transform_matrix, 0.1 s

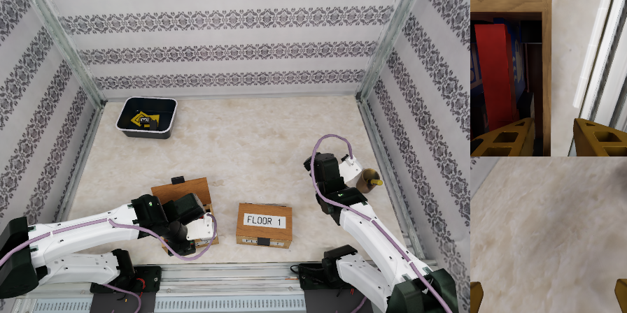R 278 -306 134, 73 -27 -62, -62 -63 -47, 90. L 86 112 80, 4 -20 -98, -98 -20 0, 25. Camera -167 -41 893, 56 2 -83, -1 -100 -3
right matrix: 0.264 -0.625 0.735 0.278 -0.733 -0.625 -0.269 -0.306 0.627 -0.467 -0.623 0.134; gripper: 0.090
left matrix: 0.194 -0.980 0.038 0.086 -0.959 -0.198 -0.203 0.112 0.206 0.003 -0.978 0.080; gripper: 0.025

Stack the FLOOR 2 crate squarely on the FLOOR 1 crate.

right matrix: 0.266 -0.626 0.733 0.278 -0.732 -0.626 -0.269 -0.305 0.627 -0.465 -0.625 0.134; gripper: 0.091
left matrix: 0.194 -0.980 0.037 0.086 -0.959 -0.198 -0.203 0.112 0.206 0.004 -0.979 0.079; gripper: 0.021
